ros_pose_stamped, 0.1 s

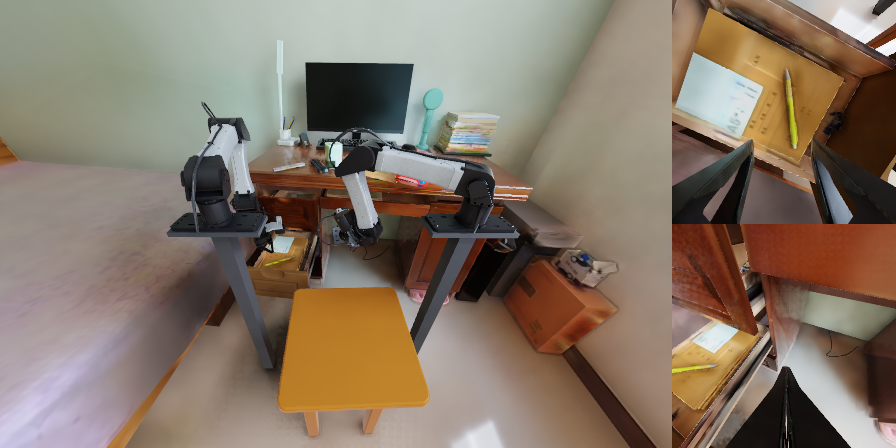R 290 4 -212, 85 28 -44, 32 -95 1, 0. L 289 309 -299, 10 -29 -95, -94 -34 0, 60. Camera -428 34 307, 83 -2 -56, -1 -100 2
right_pose: {position: {x: 0.2900, y: 0.0039, z: -0.2117}, orientation: {x: -0.836, y: -0.139, z: -0.524, w: 0.081}}
right_gripper: {position: 0.0000}
left_pose: {position: {x: 0.2894, y: 0.3095, z: -0.2985}, orientation: {x: 0.809, y: -0.566, z: 0.128, w: 0.090}}
left_gripper: {position: 0.0597}

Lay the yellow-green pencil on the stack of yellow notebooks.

right_pose: {position: {x: 0.2898, y: 0.0042, z: -0.2119}, orientation: {x: -0.836, y: -0.139, z: -0.524, w: 0.082}}
left_pose: {position: {x: 0.2906, y: 0.3076, z: -0.2976}, orientation: {x: 0.808, y: -0.566, z: 0.133, w: 0.092}}
left_gripper: {position: 0.0599}
